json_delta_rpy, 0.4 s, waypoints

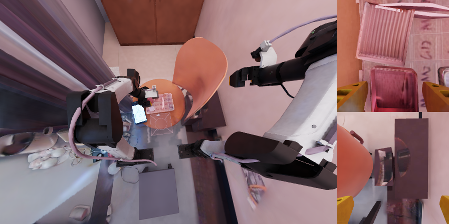R 278 -346 313, 46 1 -89, 1 -100 -1, 94. L 352 77 41, 6 -43 -90, -100 -1 -7, 59. Camera 63 15 631, 30 -9 -95, -11 -99 6

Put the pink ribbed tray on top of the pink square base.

{"right": {"position": {"x": 0.1, "y": 0.0, "z": 0.3}, "rotation": {"roll": 0.0, "pitch": -0.1, "yaw": 0.0}}, "left": {"position": {"x": 3.2, "y": -10.7, "z": 50.9}, "rotation": {"roll": 1.5, "pitch": -5.4, "yaw": -1.4}, "grip": 0.70}}
